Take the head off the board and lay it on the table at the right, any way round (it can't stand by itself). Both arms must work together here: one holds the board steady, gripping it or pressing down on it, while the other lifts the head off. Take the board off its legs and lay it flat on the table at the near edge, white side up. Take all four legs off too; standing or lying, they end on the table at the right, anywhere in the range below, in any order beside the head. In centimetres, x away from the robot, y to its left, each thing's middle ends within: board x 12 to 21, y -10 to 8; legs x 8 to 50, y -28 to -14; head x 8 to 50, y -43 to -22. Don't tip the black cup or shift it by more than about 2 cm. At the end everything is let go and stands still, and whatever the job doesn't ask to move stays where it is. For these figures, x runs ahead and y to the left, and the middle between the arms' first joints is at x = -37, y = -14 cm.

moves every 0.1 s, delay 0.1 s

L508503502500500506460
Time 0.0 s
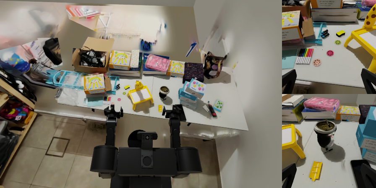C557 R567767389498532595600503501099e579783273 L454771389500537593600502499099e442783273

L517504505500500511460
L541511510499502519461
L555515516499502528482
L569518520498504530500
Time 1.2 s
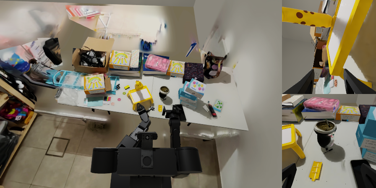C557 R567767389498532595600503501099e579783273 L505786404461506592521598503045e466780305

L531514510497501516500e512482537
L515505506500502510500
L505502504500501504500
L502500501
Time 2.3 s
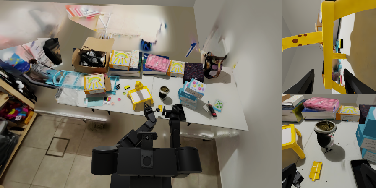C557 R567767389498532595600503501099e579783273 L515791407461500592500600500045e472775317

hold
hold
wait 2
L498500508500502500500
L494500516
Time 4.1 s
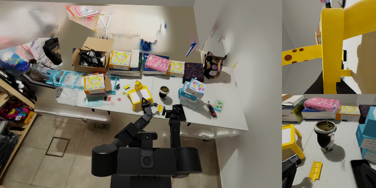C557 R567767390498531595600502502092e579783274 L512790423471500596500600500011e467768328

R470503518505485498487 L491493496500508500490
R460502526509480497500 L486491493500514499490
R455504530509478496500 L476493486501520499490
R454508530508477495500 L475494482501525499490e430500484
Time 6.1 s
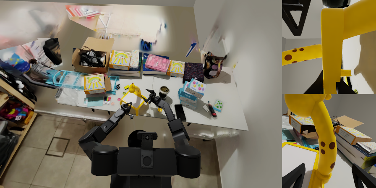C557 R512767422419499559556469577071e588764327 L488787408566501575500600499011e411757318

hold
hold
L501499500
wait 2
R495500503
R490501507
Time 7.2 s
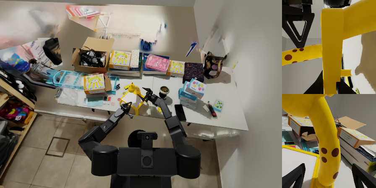C557 R503767428419499558555469577071e581761333 L487786408566500576500600500011e411756318

R482506516
R488507511
R498506507498500500460
R503504503499500500460
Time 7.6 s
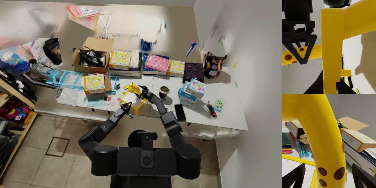C557 R496768433418499558555469577071e574757339 L487786408566500576500600500011e411756318

R504500502500501500460
R503500501500501500460
R503496501500500500460
R504493501500500500460
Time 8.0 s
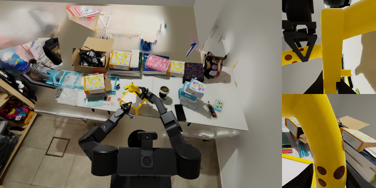C557 R496769433418499558555470578046e574756340 L487786408566500576500600500011e411756318

R504483502
R504474501
R505465500500501502490
R507461500500502502490 L499503500
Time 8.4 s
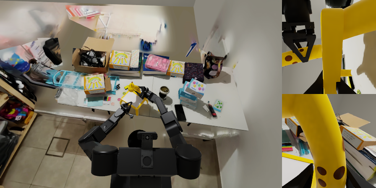C557 R497767433419505558555470578046e575757339 L488784408566498575501600501011e411756318

R516468496495508501490 L497507500
R525476492490513499490 L496511500498498502490
R537483486486518497490 L490509502495498499490
R546495485481523493490 L491497500496501495490
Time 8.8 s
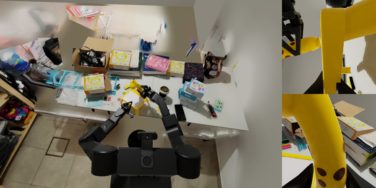C557 R504762432430521568564479574046e576762333 L487786409565501576501600499011e410756318

R547501482480524493490 L485483502494502490490
R541499481480523494490 L478477505490502486490
R537499484480523494490e493507491 L476474507489503485490
R538502487480523493490e494502498 L478474509488504484490
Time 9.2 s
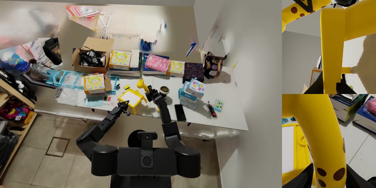C557 R521768425458553574583489555046e574770323 L481784411566502575514598486011e408754317

R532514492481524491490 L485479511486506483490
R521521498482525493490 L490483510485507482490
R510530501480525494490 L492486512485507482490
R512538505479527492490e478484524 L490488514484506482490
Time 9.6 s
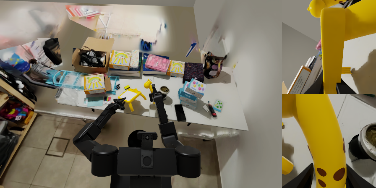C557 R536776421498579561598489518046e567769325 L475776414574499568539582458011e404749319

R510543505478524492490e484479528 L490489515484506483490
R510546504477519491490 L491490515484506482490
R505547501478512495490 L490490515484506482490
R501547499480506497490 L494488516486506483490
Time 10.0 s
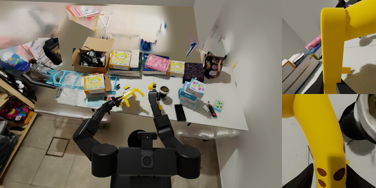C557 R541791422523592533597480490046e560762335 L470774418580497560552553433011e404746323

R505539498485503499490 L497487514491503487490
R504530498490501500490 L499489512495502491490
R502518498495501501490 L503491505498502495490
R499507500 L506491505
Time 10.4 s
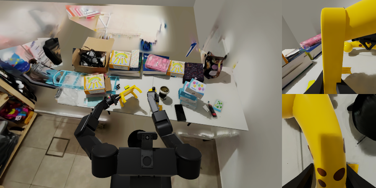C557 R542805421527595516596474490046e557757341 L467773422582494557556534424011e406744327

R498502501e505495505 L506492502
R499499502e505495505 L506492501
R506497504 L507491501
R510497504 L506492501
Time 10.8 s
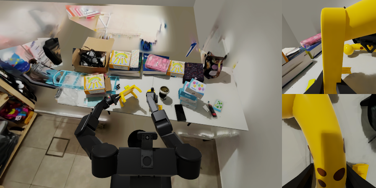C557 R539807421524596515597477491046e556755342 L467774422581495558556534424011e406743328

R509498503 L506492501
R507499502 L506493501
R503500501 L504494500
L502497500
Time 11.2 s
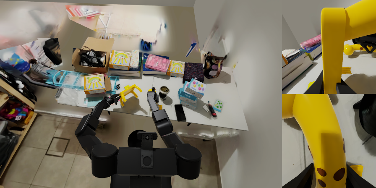C557 R541806421525596515597476490046e557755342 L468772423582493557556534424011e406743328

hold
hold
hold
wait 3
R500499500500500500515
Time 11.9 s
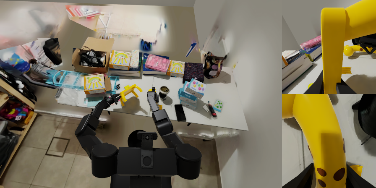C557 R541806422525596515597476490046e557755342 L468772423582492557556534424011e406743328

R500499500500500500515
R500499500500500500514
hold
R500494499503500500500
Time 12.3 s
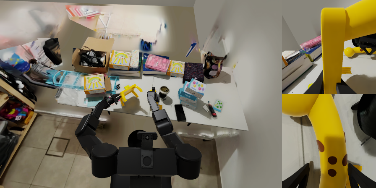C557 R541806422525595515597476490059e557755342 L468772423582492557556534424011e406743329

R499488498506500500500
R496473496512496501493
R493463493516492502493e519522478
R485449492520483505500e528522476
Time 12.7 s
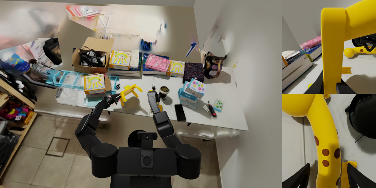C557 R541799421524594525597478490054e561759338 L468771423582492557556534424011e406743329

R478440492521473507500
R472434489522468509500
R470434486521465509500
R468438488518466509500
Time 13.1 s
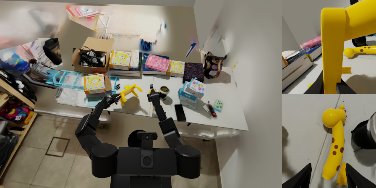C557 R533777418498585553596487524052e572765331 L468771423582492557556534424011e406743329

R466443491515468509500
R461452498509472508500
R461457506506476507500e505473529
R467472507503483506500e503475526
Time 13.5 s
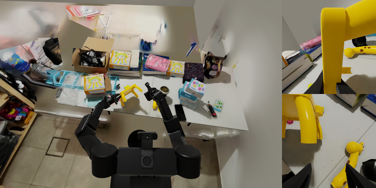C557 R520759415465574558580491559052e579762333 L468771423582492557556534424011e406743329

R481491506500490501500
R491505500497495500500
R496507500498498499500
R496504498
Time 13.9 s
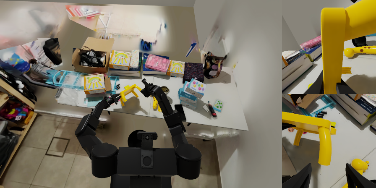C557 R511749418451568553569494572052e580755340 L468771423582492557556534424011e406743329

R496503498
R497503498
R496503498
R498503499
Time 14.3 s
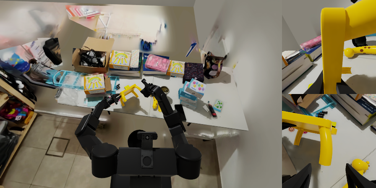C557 R510749418450569553568494573052e580754340 L468771423582492557556534424011e406743329

R498501499
hold
hold
R494505504
R490510508501500499500
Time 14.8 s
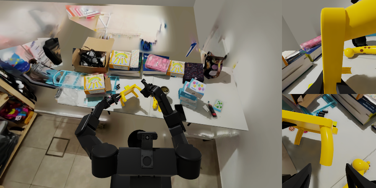C557 R510750418450569553568494573052e579754340 L468771423582492557556534424011e406743329

R484519514501501497500
R476523518
R477522515500499498500
R485518512
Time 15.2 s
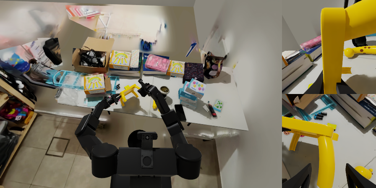C557 R504756424451568554568491573052e576753343 L468771423582492557556534424011e406743329

R494510506500501498460
R498503501500501498460
R497498499500500499464
R500498500501500500473e503497502
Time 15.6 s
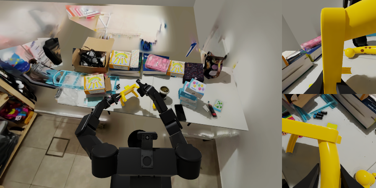C557 R501760426452569554568490573028e574752344 L468771423582492557556534425011e406744329

R504500498501500500473 L498500500
R510503496500500499473 L497500500500498500490
R522509493499502498490 L493498503501496501490
R533514490498502497490 L488498504501494501490
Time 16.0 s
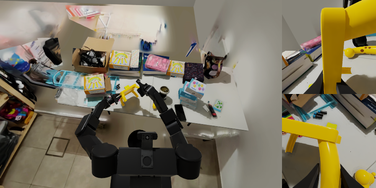C557 R502760426453569555568489572028e575752344 L469771423582492557556535425011e407744329

R541523486496503497490 L483500506501492500490
R545527485495504496490 L473499510501489500490
R547536489493510495490 L462496515501487501490
R548543493491517495490 L452492519502484501490
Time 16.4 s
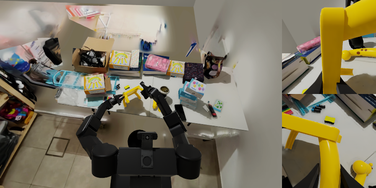C557 R511762421454570554569490571028e581755339 L474772421581492558556535425012e407746327

R539556500487527496490 L454491516503487501490
R516551503486531499490 L483503501500496501490
R499550504486532501490 L505507500498498500490
R498553503486532501490 L512507502498498499490
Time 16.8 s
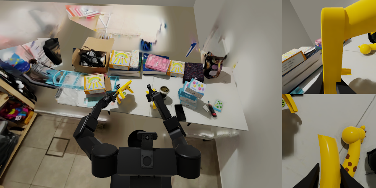C557 R526780422478581555590495544028e581761333 L460769427572492569566539436011e404744325

R503559501487524501490 L525505507499496497490
R504559502490516500490 L533506512498494497490
R506547500493509499490 L540506512498494496490
R502535499496503499490 L539507512498494497490
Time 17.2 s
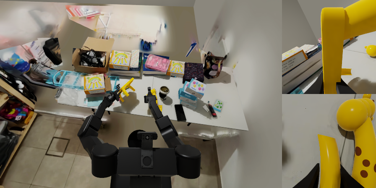C557 R526802424495588547600500509028e566763334 L468769433565492576572538442011e410748328

R501517501 L529507507498496498490
R498508500 L519508503498497499490
R497502501e501496504 L504508501
R497500501e502497504 L500508498
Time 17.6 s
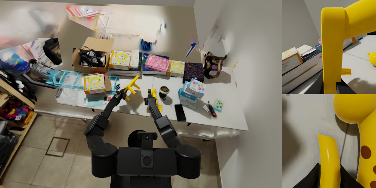C557 R527809424497589546600500507028e565763334 L478769437560491579576535446011e418752331

R499498501 L499509497
R504500500 L500508497
R504501500 L500508497
R503501500 L500507497
R503501500 L500506498
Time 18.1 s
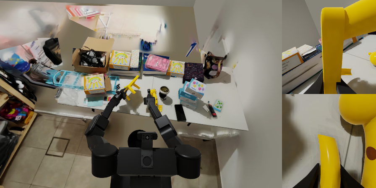C557 R526809425496589546600501508028e565762335 L478770437560492580577535446011e419752331

L500504499
hold
hold
hold
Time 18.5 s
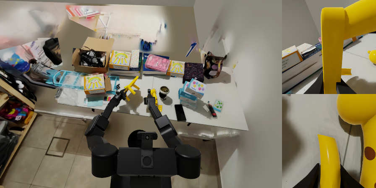C557 R526809425496589546600500507028e565762335 L478771437560492580577534446011e419753330

R500500500500500500514
R500499500500500500510
R500499500500500500508
hold
R500493499
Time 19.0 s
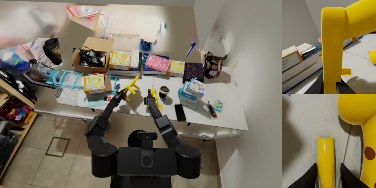C557 R526809425496589546600500507036e565762335 L478771437560492580577534446011e419753330

R500486499
R496468497502498501516
R491454493504495502516
R482441489509488504510e520501496
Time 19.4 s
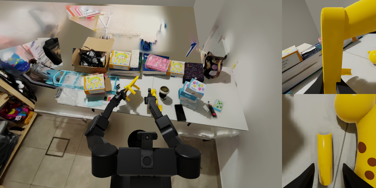C557 R527805423497590543600500508042e566762335 L478771437560492580577534446011e419753330

R476437484511482506500e523500496
R472434479512479507500
R468433476512478508500
R462436478512478508500
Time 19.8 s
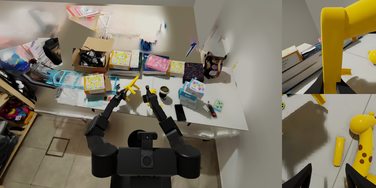C557 R518779417479583551594504532051e574762334 L478771437560492580577534446011e419753330

R462439483511479507500
R458446492510481506500e497482520
R455448499510483506500e492477526
R463465500507487503500
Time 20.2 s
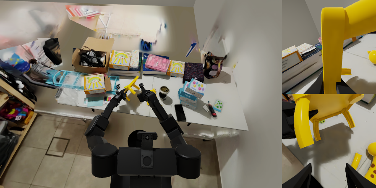C557 R503758411457573553581505558051e575759337 L478771437560492580577534446011e419753330

R472478500504491503500
R482491497501495502500
R492498499
R494499499
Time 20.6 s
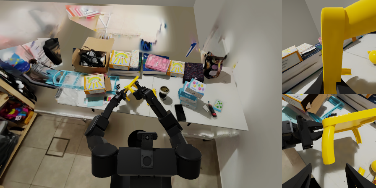C557 R496750412450569553574503567051e573754342 L478771437560492580577534446011e419753330

R494499499
R494498498
R494498498
R495498499
R497498500
hold
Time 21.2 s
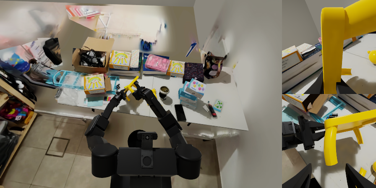C557 R494750411450569552574503567051e573754342 L478771437560492580577534446011e419753330

hold
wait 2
R497504502
R495507505
R490514510499499501500
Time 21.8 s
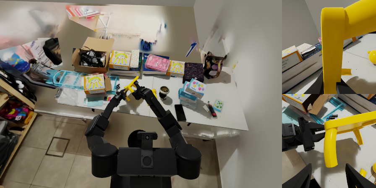C557 R494751412449568552574504567051e572754342 L478771437560492580577534446011e419753330

R487518515
R486522516497499500500e493490509
R486523515497499500500e493489510
R492518513
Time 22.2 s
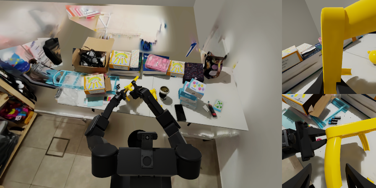C557 R488757418447567551573506568051e569752344 L478771437560492580577534446011e419753330

R494515508
R497507503499500500460
R500501501499500500460
R501498500500500501463
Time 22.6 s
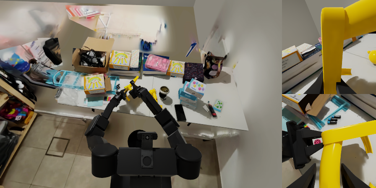C557 R486761421447569550573506568033e567750346 L478771437560492580577534446011e419753330

R499498499500499501473
R503501496500500500473e507499501 L499500500
R506502495499500500473 L498500500
R514508490 L495499502501497500490
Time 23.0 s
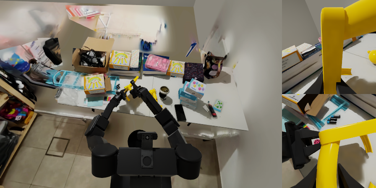C557 R486761421447569550574507567028e568750346 L478771437560493580577534445011e419753330

R521512488499500499490 L490498505501495500490
R529519483497500498490 L485498506500494500490
R532525482495501497490 L477496510501492501490
R534531485494505496490 L468490514502490501490
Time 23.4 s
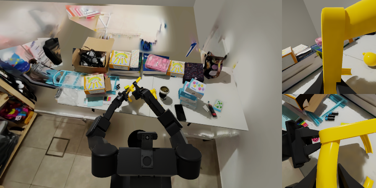C557 R492762418448569550573506568028e573752344 L483772435560492579576534445011e420755330

R536539490492509495490 L462488517502489501490
R533544503491519493490 L476492509501494502490
R531544514491527491490 L489494505501497501490
R524551516488529492490 L493493503500499498490
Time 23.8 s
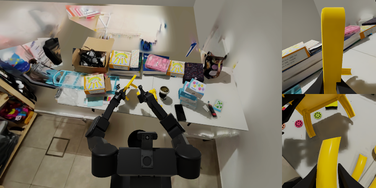C557 R506776417465578552586506550028e576757339 L474772439552492585581535454012e419755329

R520557515486531492490 L494493502498500494490
R518559513488524493490 L496494501493502488490
R517555513491518495490 L497496499489503483490
R517543510495511496490 L496497498488502481490
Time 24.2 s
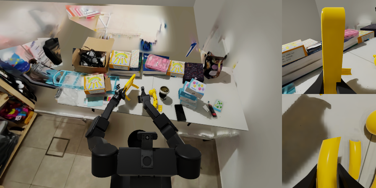C557 R512797423491587548599502515028e565757340 L474770438553492584584520449012e419755328

R512535505497505498490 L497499497487502479490
R510523501498502499490 L502503495487504480490
R510514499 L503505495488504481490
R508506500 L499503498491501487490
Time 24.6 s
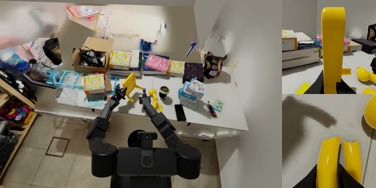C557 R516808425497589546600499508028e561757341 L475768437556492583581485444012e420757327

R510503500 L497505499494500492490
R508503499e508499501 L498503499497500495490
R508502500e508498502 L498503500
R510501502 L498503500
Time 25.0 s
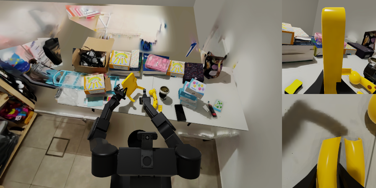C557 R516809425496589545600501508028e561757341 L475769437556492582579474444012e422758326

R507499502 L497503500
R506499502 L498503500
R506499502 L497503500
R505500502 L498503500
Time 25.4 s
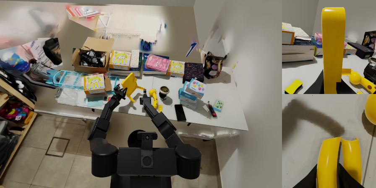C557 R517810425497589545600500508028e562756341 L475769437556492583579473444012e422758326

R503500501 L499502500
hold
hold
hold
